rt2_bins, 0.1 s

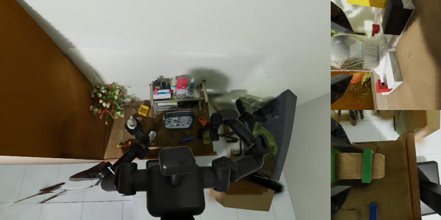R 289 -312 86, -18 3 -98, 10 100 1, 72. L 421 327 78, 73 57 -38, -61 79 0, 77. Camera 72 40 1344, 33 -1 -94, -4 -100 0

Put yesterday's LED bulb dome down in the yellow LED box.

0 128 128 128 128 128 128 75 123 125 136 128 128 129 64
